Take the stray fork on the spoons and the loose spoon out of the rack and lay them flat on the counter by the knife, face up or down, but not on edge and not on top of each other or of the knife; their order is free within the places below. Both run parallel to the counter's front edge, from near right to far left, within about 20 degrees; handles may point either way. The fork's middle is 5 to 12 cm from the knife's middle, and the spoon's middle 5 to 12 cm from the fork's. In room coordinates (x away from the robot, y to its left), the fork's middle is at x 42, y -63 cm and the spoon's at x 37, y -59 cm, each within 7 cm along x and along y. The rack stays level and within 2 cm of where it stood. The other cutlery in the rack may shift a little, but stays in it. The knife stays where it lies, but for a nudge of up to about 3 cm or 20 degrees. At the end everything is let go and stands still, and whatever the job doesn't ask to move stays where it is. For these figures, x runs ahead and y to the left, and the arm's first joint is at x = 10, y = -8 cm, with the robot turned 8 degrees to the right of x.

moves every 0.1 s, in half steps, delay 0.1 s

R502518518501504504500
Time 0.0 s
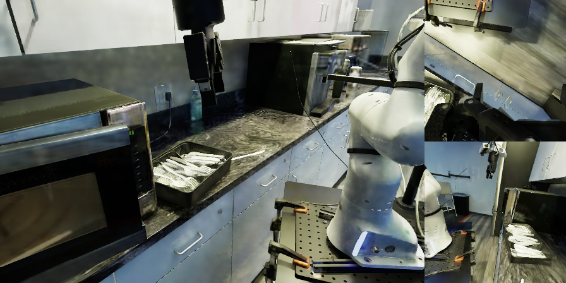C525 R502532357517598496482499402088e608471377

R504534536501506509500
R508552557502510513487
R516560573503512515487
R522564581503512519489
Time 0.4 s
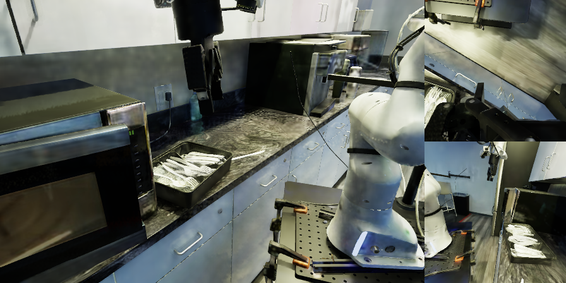C525 R500539362514599495477498403075e611471377

R523546564503508515500
R524546563504508517492
R522548567505508518492
R520558575506510520493
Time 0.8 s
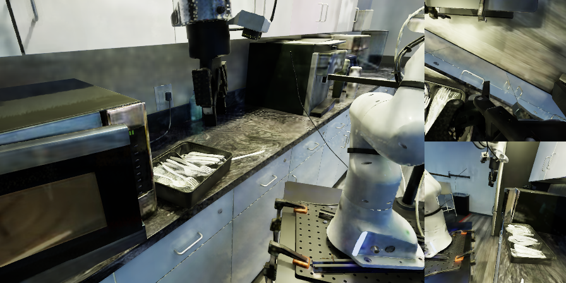C525 R502546370508600495473497404070e617473376

R520548563505508516500
R519550566505508516491
R516552568504508517491
R513558575505510518492
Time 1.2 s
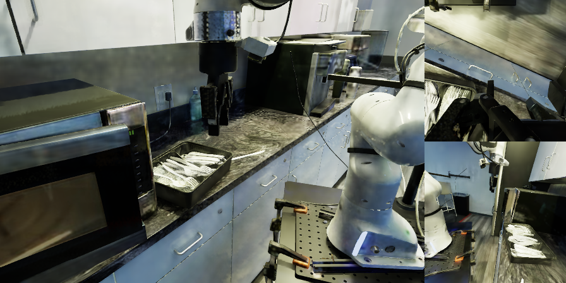C525 R503555379499600496467496406057e623475375

R513546563504508514500
R508548564504506514490
R499550565503506515490
R493558574504508517490
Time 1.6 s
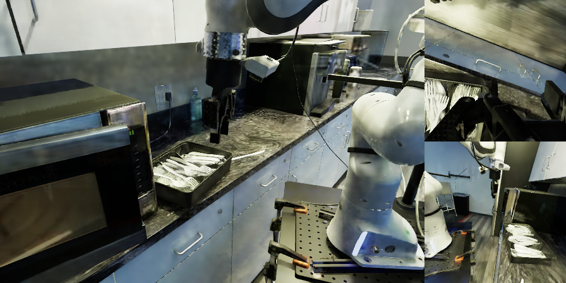C525 R503563388492600496462494408049e626476374

R497548562503506512500
R489550560505506511494
R477550560505506511494
R466558565503506512495
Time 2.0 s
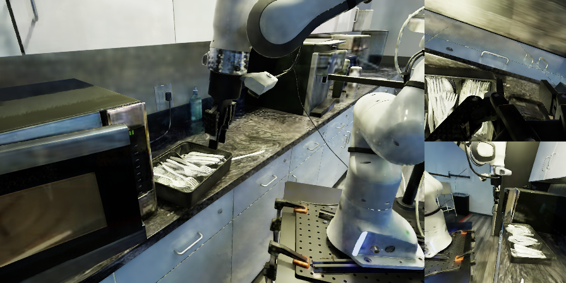C525 R501571396485599498458492409041e624475374

R472550556503504508500
R462552556502504506495
R451552553501504504495
R442556557502504506500
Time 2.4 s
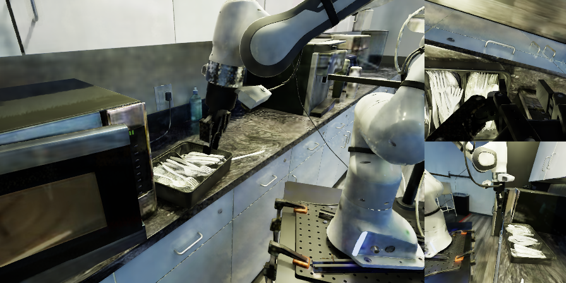C525 R497577402481598499456490411038e619474376

R452546548
R442546547
R431542547501502502500
R417544549499502503500
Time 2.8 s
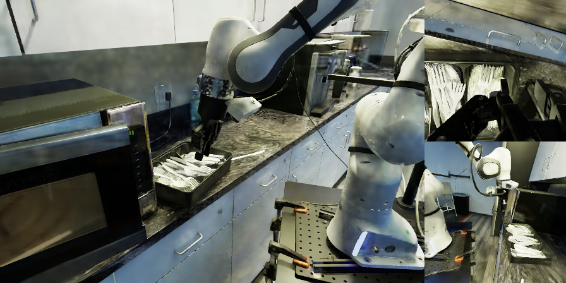C525 R490585409478597500454489412036e607471380

R430538543
R429542544498502501490
R424544545499502503490
R416548547498502504492
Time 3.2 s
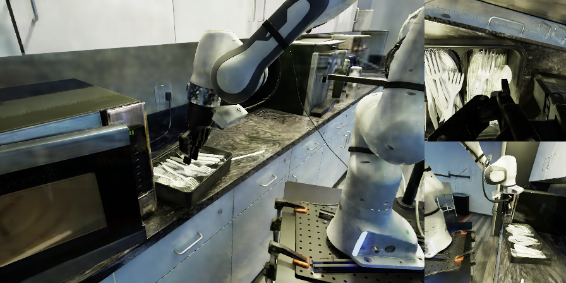C525 R481591414476597500452489413025e594470384

R430540539
R432544539
R437542539498500501500
R440540539
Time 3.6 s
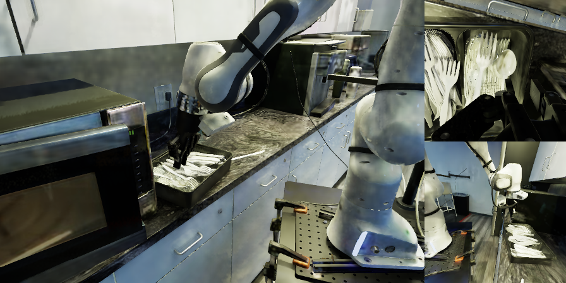C525 R473598418475597500452488413025e582471388

R445538536499500503500
R451532532
R465522523
R473518520
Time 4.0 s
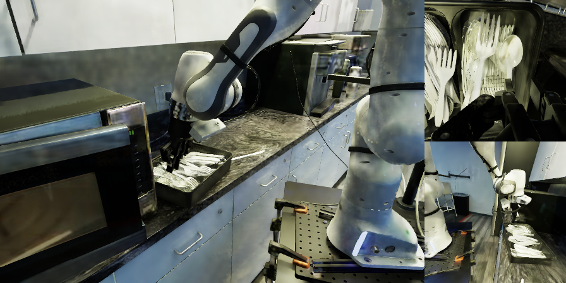C525 R467602422475597500451487414025e574473391

R476514518
R479514519
R479514519
R479514519
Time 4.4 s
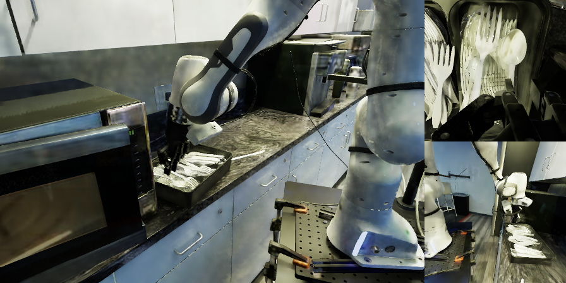C525 R465605423475597500451487414025e571475392

R480516518
R480514518
R484508515
R487504513
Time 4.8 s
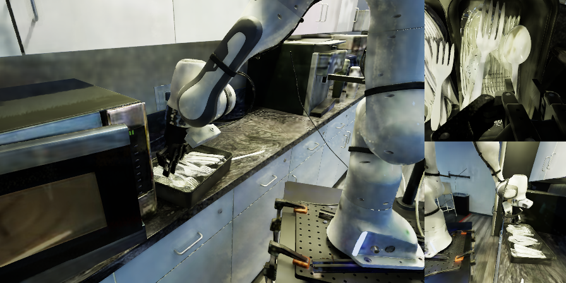C525 R464607424475597500451487414025e568476393

R488500510
R489498509
R489496509
R489496509
R489498509
R491498508
R491498508
R491498508
R491498508
R491498508
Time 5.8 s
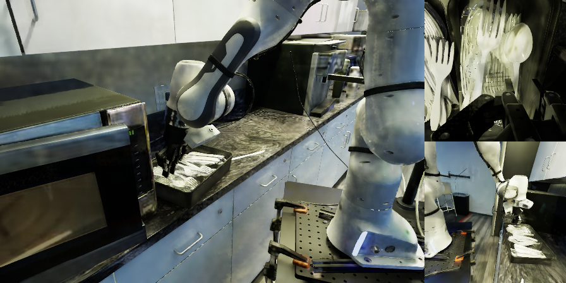C525 R464608424475597500451487414025e567476394

R491498508
R494500506
R497500502
hold
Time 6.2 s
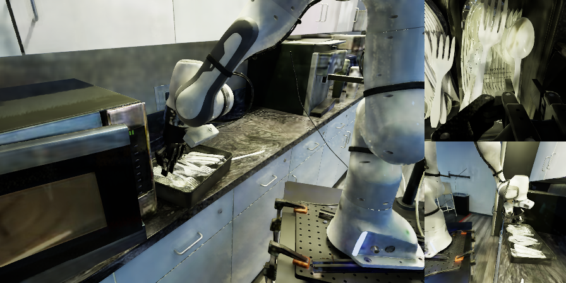C525 R463608425474597500452487413025e567476394

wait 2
R497504502502502499500
R493510504505502497500
R492514505507504496500
R492516505508504495500
R491518504508506495500
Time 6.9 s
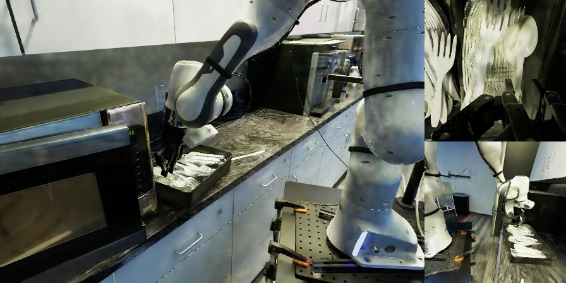C525 R462609426475597501452489413025e566477394

R491516501507506496500
R491516501506506498500
R493518500504504499500
R496518501
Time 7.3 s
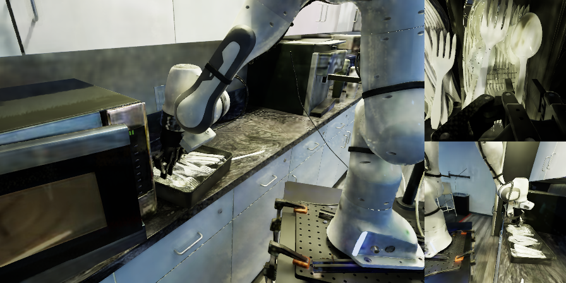C525 R461611427477597504451492413025e563478395

R497520499
R496518498
R496518498
R496518498
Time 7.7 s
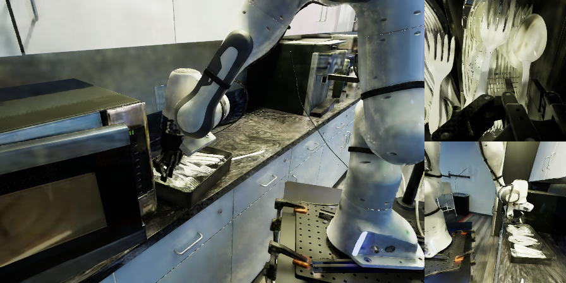C525 R461614427477597504451492413025e561479395

R495518496
R497522495
R498528494
R500500500500500500500
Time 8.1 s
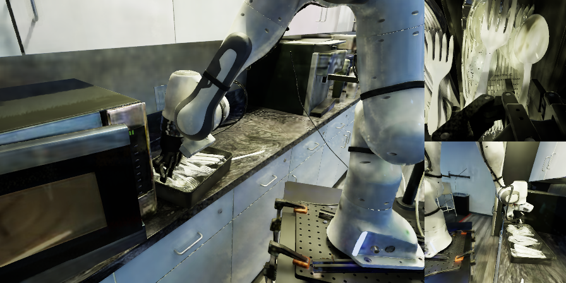C525 R461615427476597505451492413025e561479396

R500500500
hold
hold
R501500497500500500474
R501500497500500500474
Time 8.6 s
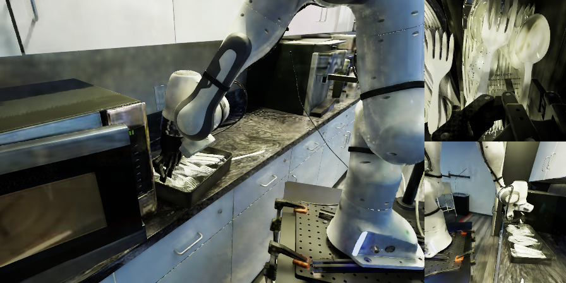C525 R460615428476597505451492413024e560479396

R501500497500500500477
R501500497500500500487
R501500497500500500491
R501500497500500500491
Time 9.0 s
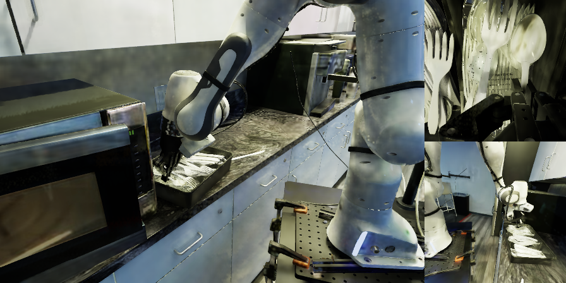C525 R460615428476597505451492413009e560479396

R501500497500500500491
hold
hold
hold
hold
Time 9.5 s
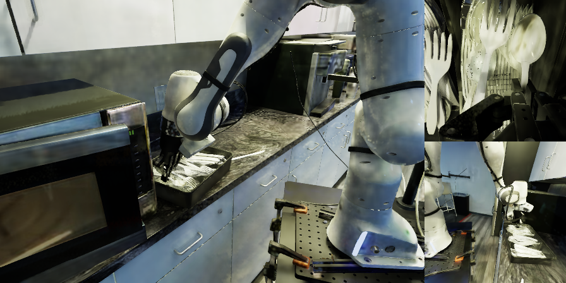C525 R460615427476597505451492413009e561479396

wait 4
R505476497
R508452495
R529426508500510500491
R550406522499518498491
R571422542498528497491
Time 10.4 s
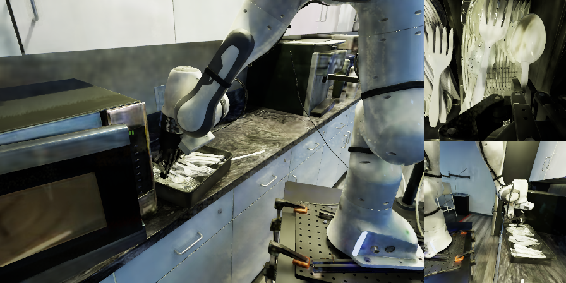C525 R460610428475597506450492414009e563478395

R586444559498536497491
R587470560498536497491
R587486560496538498491
R583492558496538498491
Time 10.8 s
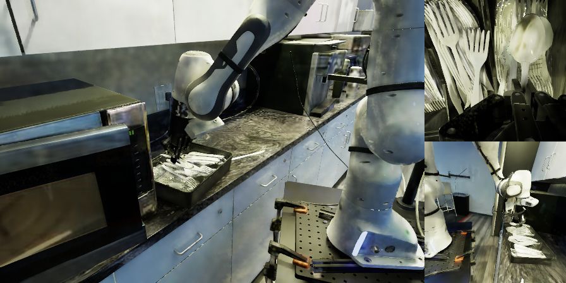C525 R470603439477597510435492425009e573474394

R576492555497538499491
R576490558497538499491
R574488559497538499491
R573488557497536499491
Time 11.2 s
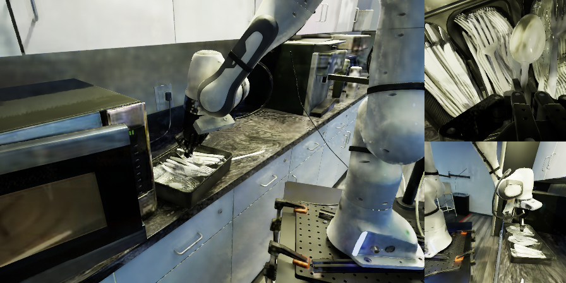C525 R480603449480597513422492438009e576473395

R573488557497538499491
R574488559497538499491
R572488556497538499491
R573488557497538499491
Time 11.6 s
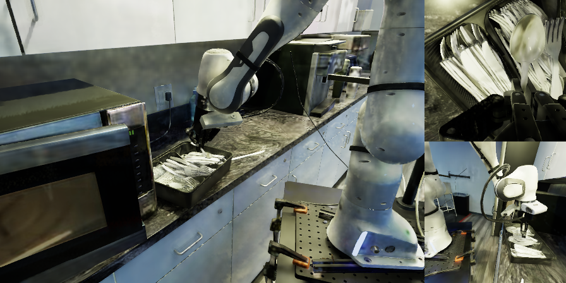C525 R488603459482597516413492452009e579473396

R575490556497538499491
R571490554497538499491
R574490555497538499491
R572490556497538499491
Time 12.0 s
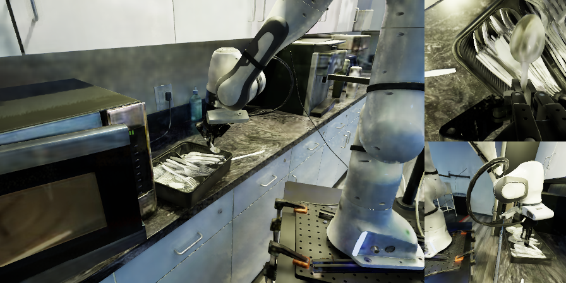C525 R499603471485597520405491471009e581473398

R570490552496538498491
R569490555494538499491
R569488558494538499491
R565488560497538499491
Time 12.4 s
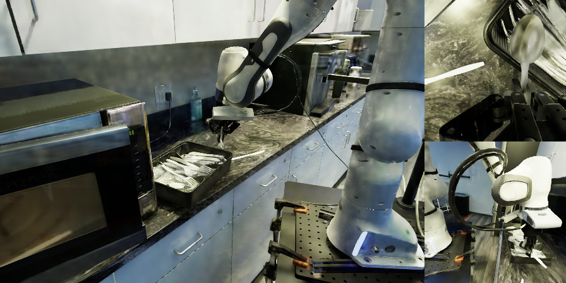C525 R508603479489597521401491487009e583473399

R563488564497538499491
R564490566496540498491
R560492563496538498491
R561496568496538498491
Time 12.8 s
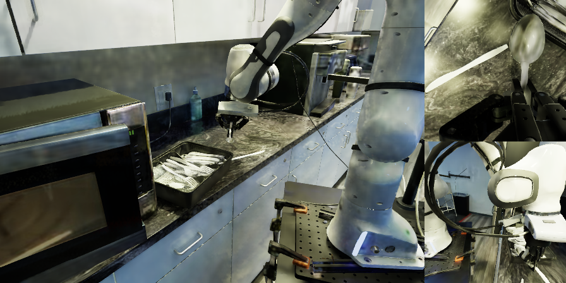C525 R518602489492597522401490506009e584473401

R560500571498538497491
R557502570498538497491
R559506572497538495491
R560510573495540496491
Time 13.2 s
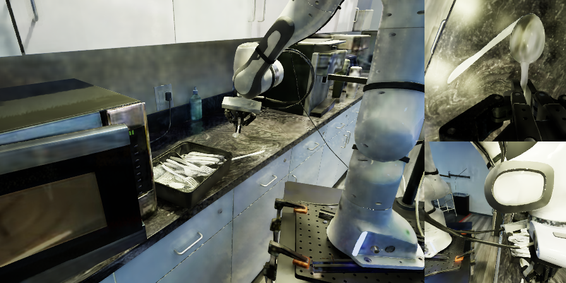C525 R527602499496597523404490525009e584473403

R555512569496538498491
R552524569496538498491
R551534567496540498491
R547540565494540499491
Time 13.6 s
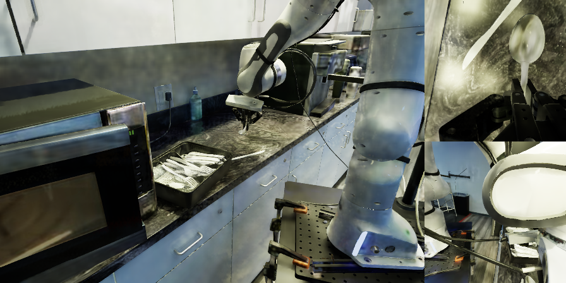C525 R538604510501597523411491544009e581476409

R541554559494538499491
R536566555497534499491
R530572550497532499491
R519558540500524500491
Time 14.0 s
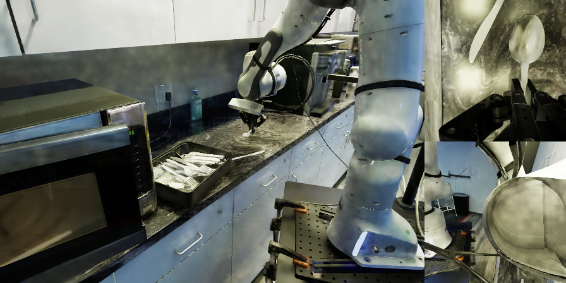C525 R545613516505598520419492558009e575479415

R512550537500520500491
R507542533501518502491
R507536529501516502491
R504528524501512502491
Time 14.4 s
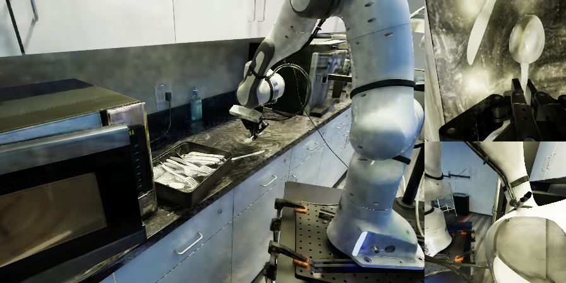C525 R548620520508598520424493565009e571484421

R501522521501510502491
R498518518501510502491
R495510515501508502491
R494512513501506502491
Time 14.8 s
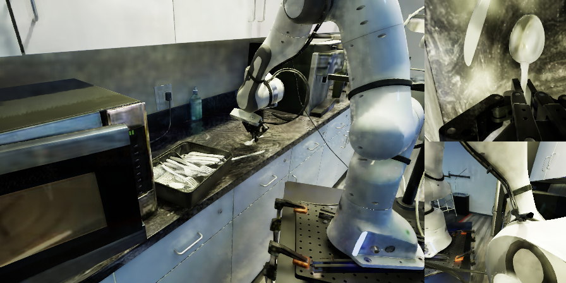C525 R549623521509598519426493567009e569486423

R494512513501506502491
R495510510501506504491
R495512510501506504491
R494514509
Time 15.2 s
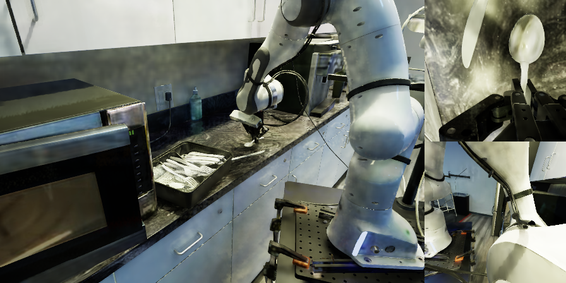C525 R549626522509598519427493568009e568487424

R492512510
R491508508
R489504509
R491500508
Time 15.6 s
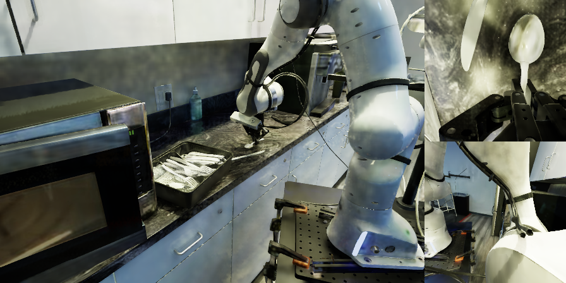C525 R550627522509598519428493569009e567488425

R491498508
R491498508
R491498508
R491498508
R491498508
R491498508
R493498507
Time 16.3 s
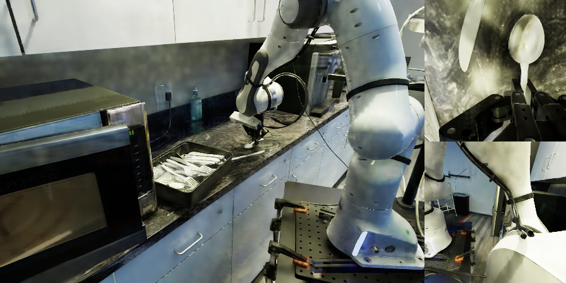C525 R549627523508598519429492570009e567488425

R495500503
hold
hold
hold
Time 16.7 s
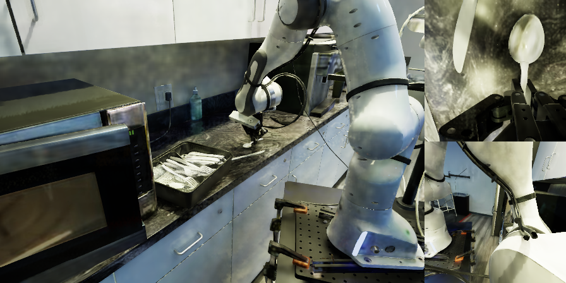C525 R548627523508598520429492570009e567488426

hold
hold
R502498499499498498523
R502498499499498498523
R502498499499500498523
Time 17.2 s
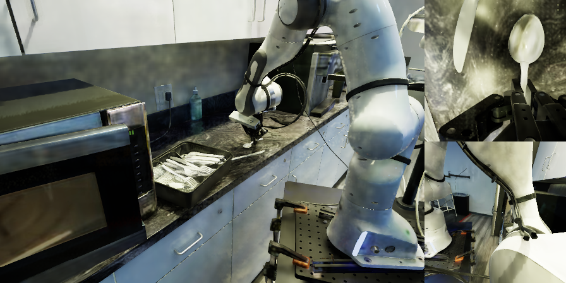C525 R548627523508598520428492569018e567488426

R502500499500500500514
hold
hold
hold
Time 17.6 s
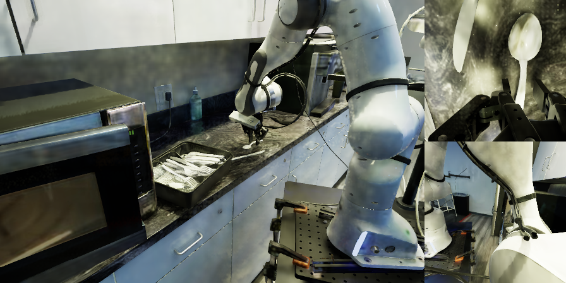C525 R548627523508598520428492569032e567488425

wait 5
R501474497
R499450496
R484412479497490495500
R469380460495482492500
R447364434491470489500
R434364417491464489500
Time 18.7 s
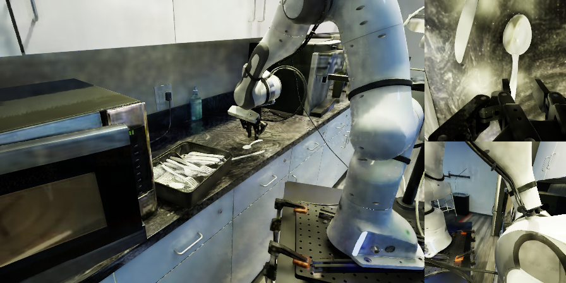C525 R545618522508598519424494565032e569485421

R436394408493462490500
R442424407497462492500
R454454411498464494500
R456474410498462494500
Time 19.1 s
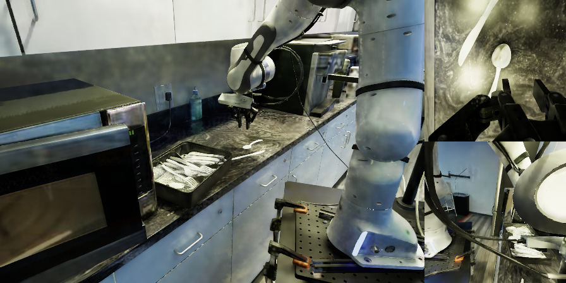C525 R533603512508598519413497550032e575478411

R454484411499462496500
R455488417499464496500
R451488417501462497500
R448490420502462499500
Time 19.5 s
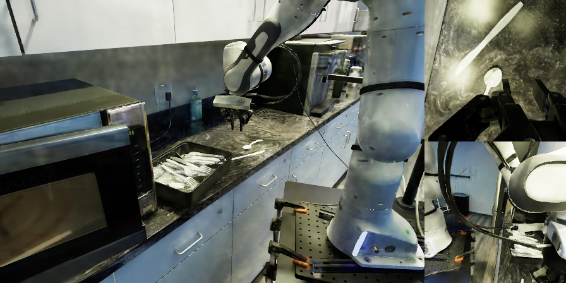C525 R523602500506598519405500531032e578475406

R452490426503464501500
R450490423506462501500
R449492421506460501500
R452492426506462501500
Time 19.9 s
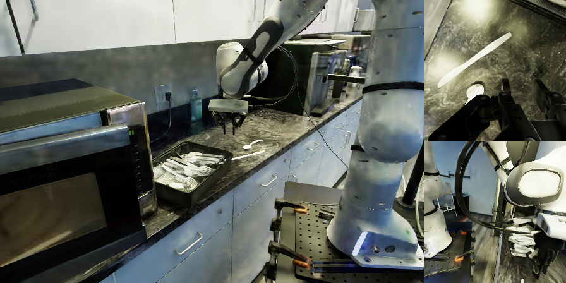C525 R515602492503598521401500515032e579474403

R450492423503462501500
R447490422504462499500
R450490427504464499500
R448490427506462501500
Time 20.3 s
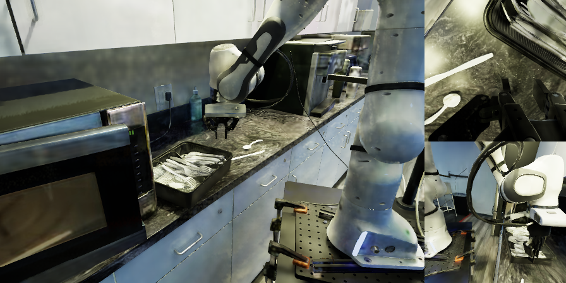C525 R506602482499598522400499497032e579474401

R446492425506460501500
R451492429506462501500
R450492427504462499500
R448492427504462499500
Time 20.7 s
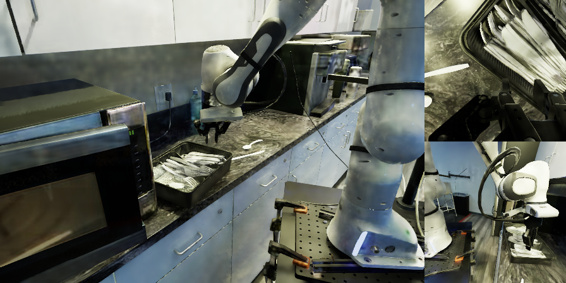C525 R497602472494597523402499478032e578473399

R451492432504464499500
R449492428504462502500
R446494428504460502500
R450496430504464502500
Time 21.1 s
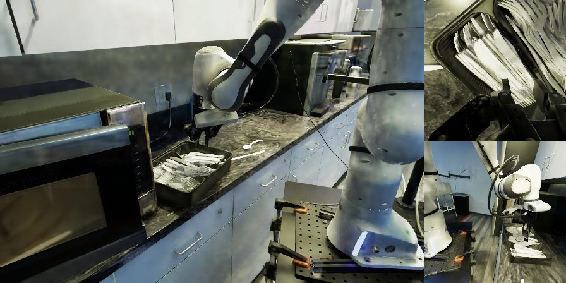C525 R487602461489597523409499458032e577473397

R446498428503464501500
R442500426503462501500
R443504430503464501500
R442512437503468501500
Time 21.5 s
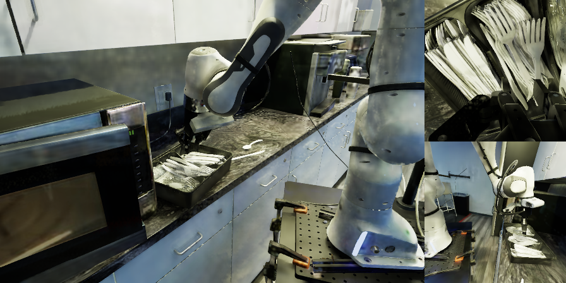C525 R479601450484596522419500441032e576474395

R445520448502472499500
R447522458502476499500
R449520466500480500500
R456518473500484500500
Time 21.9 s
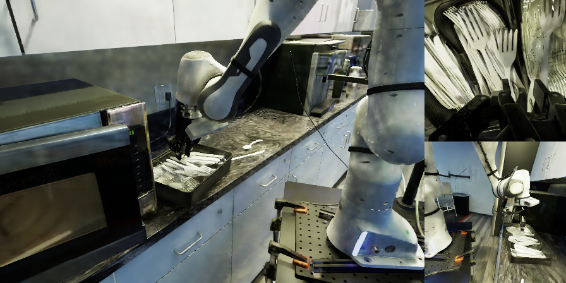C525 R472604443482596520427500431032e572474395

R463516479500488500500
R469516485501492502500
R472514487501494502500
R475516490
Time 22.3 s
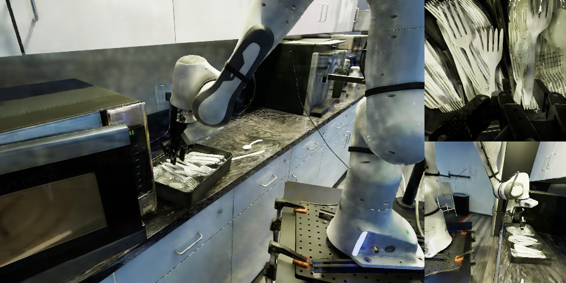C525 R469606441481596519430500428032e569476395

R476514489502494499500
R476514489
R477512491
R481508493
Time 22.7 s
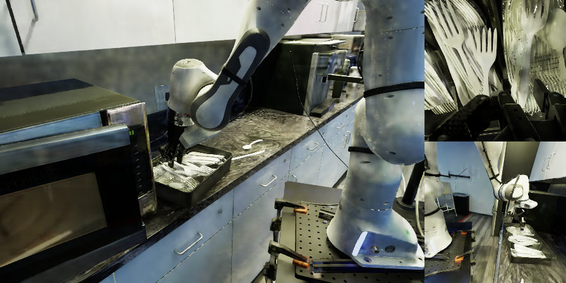C525 R467608440481596518432500427032e567477396

R485504495
R489500498
R491498497
R492500498
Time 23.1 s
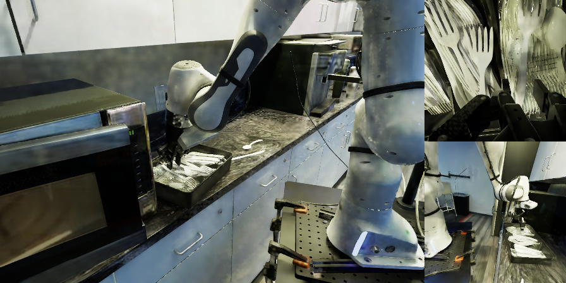C525 R466609439481596518432500427032e565477396

R493500497
R494500499
R494500499
R494500499
R496500498
R496500498
R496500498
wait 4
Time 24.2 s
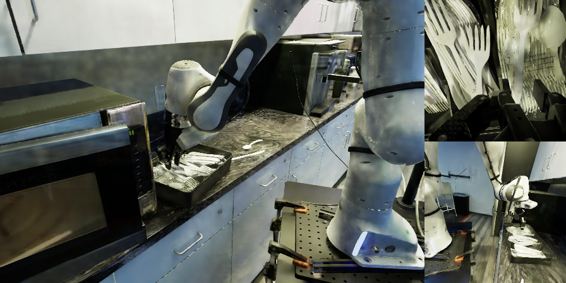C525 R465609439480596518433501426032e565477396

hold
hold
hold
R498504504
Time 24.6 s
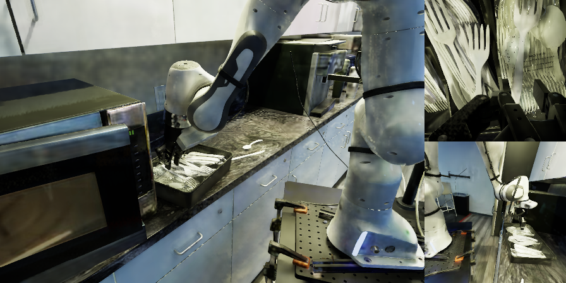C525 R465609439480596519433501426032e565477396

R493508507
R491510508
R488512510
R488514510
